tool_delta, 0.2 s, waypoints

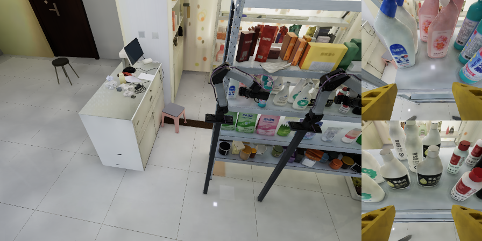R 1144 850 1107, 12 51 85, 99 0 -14, 74. L 490 845 1198, 11 50 86, 99 2 -14, 73. Camera 1031, 0 69 72, 100 0 0

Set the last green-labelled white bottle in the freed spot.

done
